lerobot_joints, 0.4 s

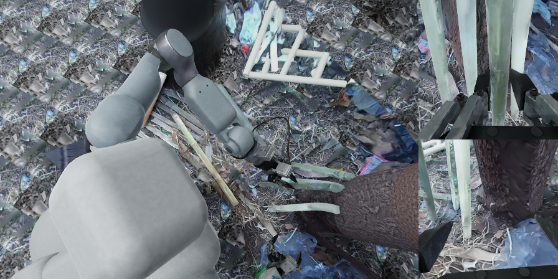R joints -121 50 41 115 32 -1 -7, 297 -312 221, 79 24 -56, 28 -96 -3, 101. L joints 2 -54 74 -106 -67 7 -15, 416 -146 299, 38 -77 -50, -88 -47 6, 24. Camera 108 -55 1352, 13 21 -97, 84 -54 0
{"right_j1.pos": -121.2, "right_j2.pos": 50.1, "right_j3.pos": 41.4, "right_j4.pos": 114.7, "right_j5.pos": 32.3, "right_j6.pos": -0.7, "right_j7.pos": -7.1, "right_grip.pos": 100, "left_j1.pos": 2.3, "left_j2.pos": -53.7, "left_j3.pos": 73.7, "left_j4.pos": -105.7, "left_j5.pos": -67.4, "left_j6.pos": 6.7, "left_j7.pos": -15.4, "left_grip.pos": 24}

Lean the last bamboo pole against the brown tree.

{"right_j1.pos": -121.2, "right_j2.pos": 50.1, "right_j3.pos": 41.4, "right_j4.pos": 114.7, "right_j5.pos": 32.3, "right_j6.pos": -0.7, "right_j7.pos": -7.1, "right_grip.pos": 100, "left_j1.pos": 3.7, "left_j2.pos": -57.4, "left_j3.pos": 74.3, "left_j4.pos": -99.7, "left_j5.pos": -64.3, "left_j6.pos": 3.2, "left_j7.pos": -12.9, "left_grip.pos": 0}
